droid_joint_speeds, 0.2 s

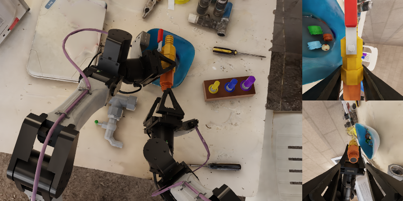R joints 49 108 35 60 41 120, 362 17 133, 98 12 -17, -20 33 -92, 58. L joints -12 115 70 0 43 -54, 452 22 112, 36 -78 -51, 21 -47 86, 40. Camera 142 12 990, 23 4 -97, 17 -99 0

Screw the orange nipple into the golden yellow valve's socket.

[0.06, -0.10, -0.07, -0.06, 0.05, 0.04, 0.36, 0.00, 0.00, 0.00, 0.00, 0.00, 0.01, 1.00]
